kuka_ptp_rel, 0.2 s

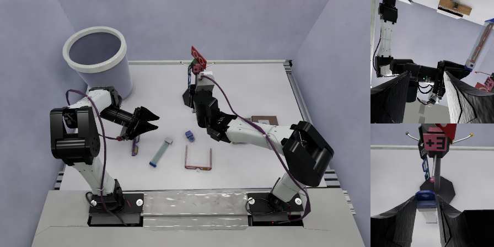R joints 50 97 62 24 43 11, 394 -10 215, 98 10 -15, 10 -99 -3, 28. L joints 2 105 69 -79 59 -81, 268 156 174, -18 -87 -46, 95 -3 -30, 50. Camera -112 42 851, 49 0 -87, -1 -100 0

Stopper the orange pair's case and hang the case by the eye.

R: PTP_REL {A1 0.15, A2 1.46, A3 1.68, A4 -0.48, A5 3.26, A6 0.33}
R: GRIP(0.0)
L: GRIP(49.8)
